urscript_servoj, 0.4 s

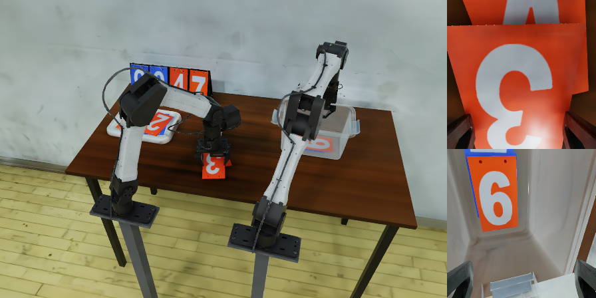R joints -13 135 148 -87 0 -105, 482 -346 188, 26 -6 -96, 96 4 26, 86. L joints -42 109 72 -52 -1 -57, 261 4 31, 4 0 -100, 26 -97 1, 75. Camera -619 -273 943, 71 19 -68, 26 -97 0
servoj([-0.2325, 2.3501, 2.5768, -1.5254, -0.0018, -1.8333]) # right
rq_move(33) # right
servoj([-0.7268, 1.8958, 1.2601, -0.8996, -0.0226, -0.9874]) # left
rq_move(61) # left

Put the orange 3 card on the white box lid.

rq_move(32) # right
servoj([-0.7268, 1.8489, 1.2847, -0.8949, -0.0095, -0.9885]) # left
rq_move(71) # left
